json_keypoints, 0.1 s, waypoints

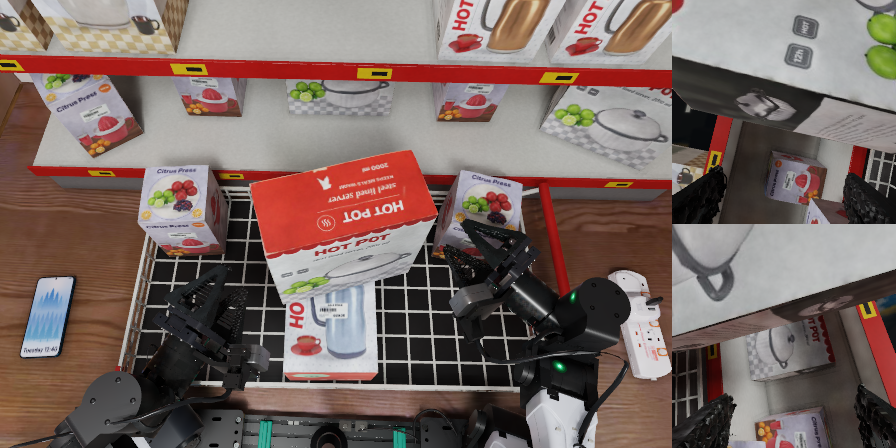R 267 -174 284, 71 71 -4, 22 -15 96, 63. L 184 142 298, 89 -45 -3, -13 -19 -97, 62. Camera 21 4 864, 41 0 -91, 3 -100 1
{"right": {"points": [182.2, -258.7, 289.1, 258.0, -167.5, 243.8, 275.8, -180.2, 323.7]}, "left": {"points": [76.8, 196.4, 300.7, 178.5, 134.2, 257.6, 188.9, 150.0, 337.4]}}

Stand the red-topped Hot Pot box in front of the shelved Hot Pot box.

{"right": {"points": [190.0, -255.2, 316.7, 264.2, -164.7, 267.6, 270.8, -163.1, 349.7]}, "left": {"points": [72.8, 190.7, 310.8, 174.3, 132.0, 262.6, 181.0, 133.8, 344.1]}}
